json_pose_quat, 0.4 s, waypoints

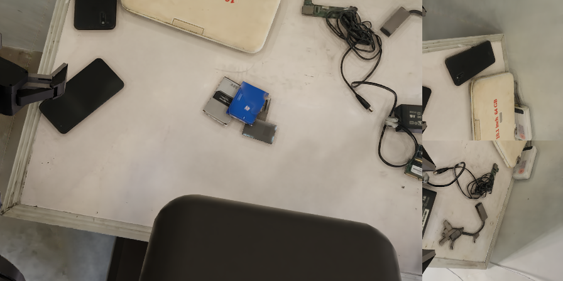R 363 -318 146, 79 25 -56, 36 -93 10, 88. L 359 335 130, 78 -22 -58, -26 -97 2, 107. Camera 126 47 853, 20 0 -98, 18 -98 3
{"right": {"position": [0.363, -0.318, 0.146], "rotation": [0.043, -0.865, -0.187, -0.465], "gripper": 0.088}, "left": {"position": [0.359, 0.335, 0.130], "rotation": [0.069, 0.883, -0.110, 0.451], "gripper": 0.107}}

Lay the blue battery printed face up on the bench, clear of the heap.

{"right": {"position": [0.363, -0.284, 0.138], "rotation": [-0.059, -0.815, -0.383, -0.431]}}
